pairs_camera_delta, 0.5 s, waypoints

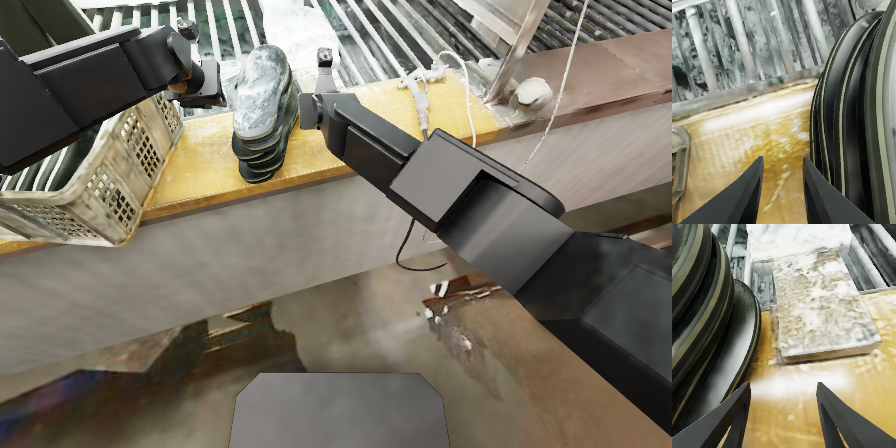R -40 -248 656, -25 -35 90, 97 -11 22, 51. L -250 -252 620, 12 6 99, 99 -6 -12, 31. Base. Camera 483, 1 -52 -85

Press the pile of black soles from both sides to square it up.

R: position x=+0 y=+0 z=+0 rotation rx=-0.2 ry=-0.4 rz=+0.2 grip=+1 | L: position x=+3 y=-1 z=+2 rotation rx=+0.0 ry=+0.1 rz=-0.2 grip=-1 | base forward=+0 left=+0 turn_left=+0.0
